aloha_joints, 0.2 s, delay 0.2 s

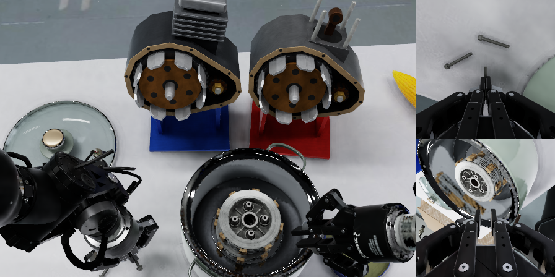R joints 119 -29 -62 114 51 17 3, 307 -72 184, 17 62 -77, -79 -39 -48, 18. L joints -102 17 58 -92 -26 -8 21, 302 207 55, -2 -8 -100, 58 -82 6, 5. Camera 96 67 902, 46 1 -89, 3 -100 0
[-1.783, 0.299, 1.006, -1.610, -0.458, -0.144, 0.364, 0.05, 2.084, -0.510, -1.083, 1.983, 0.888, 0.296, 0.061, 0.20]

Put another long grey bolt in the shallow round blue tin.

[-1.815, 0.500, 0.984, -1.594, -0.587, -0.327, 0.376, 0.00, 1.976, -0.475, -0.961, 1.818, 1.080, 0.483, -0.073, 0.24]
